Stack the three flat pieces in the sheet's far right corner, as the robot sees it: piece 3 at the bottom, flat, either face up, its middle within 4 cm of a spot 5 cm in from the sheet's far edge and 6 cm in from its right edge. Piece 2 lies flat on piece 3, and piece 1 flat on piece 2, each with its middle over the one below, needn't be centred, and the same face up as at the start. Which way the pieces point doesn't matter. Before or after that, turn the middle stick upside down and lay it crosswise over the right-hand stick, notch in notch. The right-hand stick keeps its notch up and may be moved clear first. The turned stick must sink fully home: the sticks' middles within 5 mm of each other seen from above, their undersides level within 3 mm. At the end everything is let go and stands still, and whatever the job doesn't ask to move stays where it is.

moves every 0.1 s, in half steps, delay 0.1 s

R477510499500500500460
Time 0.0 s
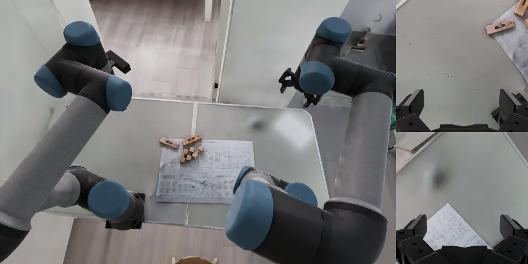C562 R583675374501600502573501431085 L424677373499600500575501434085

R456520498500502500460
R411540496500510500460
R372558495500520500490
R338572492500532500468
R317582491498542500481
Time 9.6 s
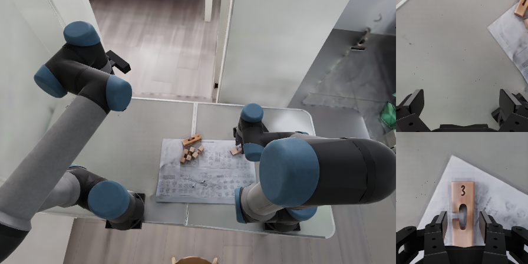C562 R545748361502600501543500410038 L424677373499600500575501434085

R348442533500500502500
R322462539
R308480540
R300490540499500502500
R296498541
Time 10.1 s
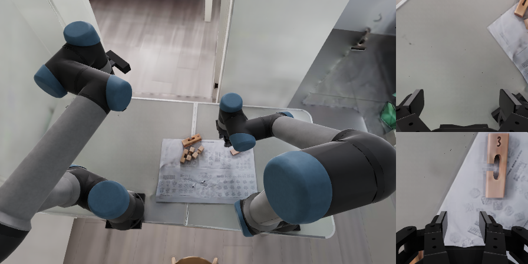C562 R523740366502600501543500410038 L424677373499600500575501434085

R311506535
R327512534
R362518526
R392520521
R429516512
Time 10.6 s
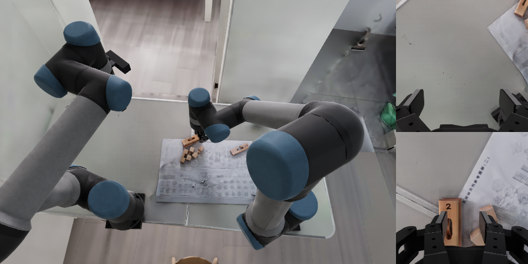C562 R497741371501600500543500410038 L424677373499600500575501434085

R457510508
R477506505
R487502505
R493500504
R497498503
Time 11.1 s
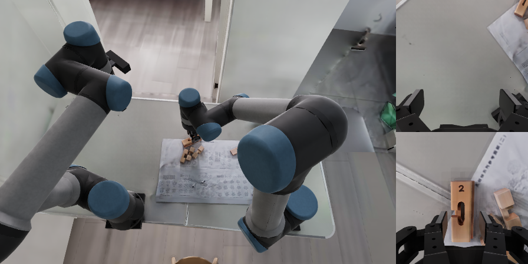C562 R490743372501600500543499410038 L424677373499600500575501434085

hold
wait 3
R502512500500502502500
R502526500
R500534500
R502538500
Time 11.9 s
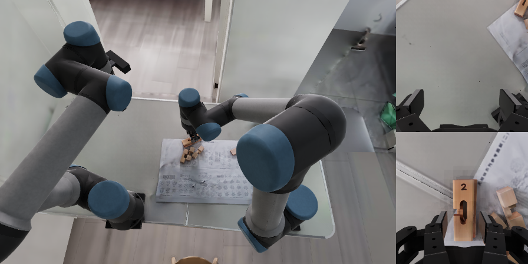C562 R489744372500600500543500410038 L424677373499600500575501434085

R501536498
R501532498
R501524498
R501518498
R501512498
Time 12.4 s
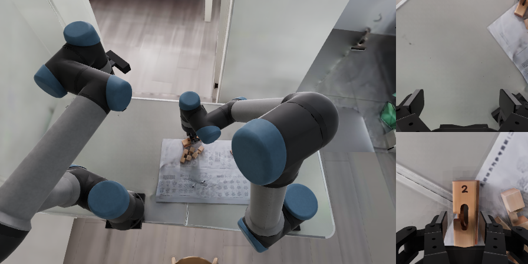C562 R489748372500600500543501409038 L424677373499600500575501434085

R503508497
R503506497
R503504497
R501504498
hold
hold
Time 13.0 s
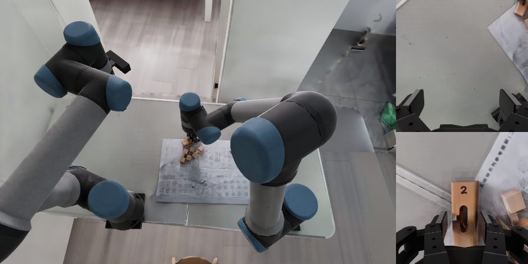C562 R489749372500600500542500409038 L424677373499600500575501434085

hold
hold
hold
R500498500500500500462
R500498500500500500462
R500478500500500500462
